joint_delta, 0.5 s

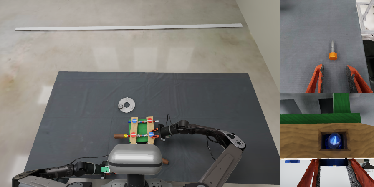R joints 19 129 -56 -1 -36 151, 347 -91 141, -1 77 -64, -100 -1 0, 32. L joints 21 109 -43 35 20 32, 139 171 26, 0 -78 -62, -100 1 0, 29. Camera 52 -24 1212, 50 1 -87, -1 -100 -2

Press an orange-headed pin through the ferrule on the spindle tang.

R500500500500500500468 L511545483577514427499
